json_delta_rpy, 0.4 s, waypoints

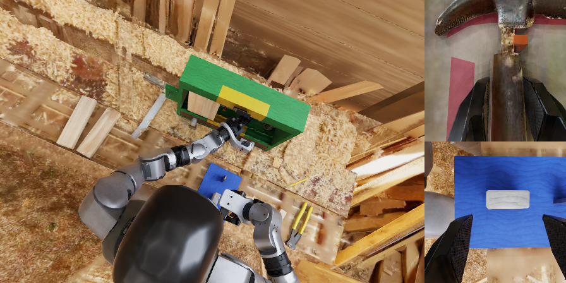R 142 -115 83, -4 51 -86, 100 4 -2, 60. L 423 -66 134, 90 -44 2, 2 -2 -100, 26. Camera 71 32 857, 28 -3 -96, 46 -87 16

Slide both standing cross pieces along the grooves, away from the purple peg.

{"right": {"position": {"x": 0.3, "y": -0.4, "z": 0.6}, "grip": 0.75}, "left": {"position": {"x": -2.2, "y": 0.9, "z": -1.3}, "rotation": {"roll": 0.2, "pitch": 0.6, "yaw": 0.0}, "grip": 0.47}}
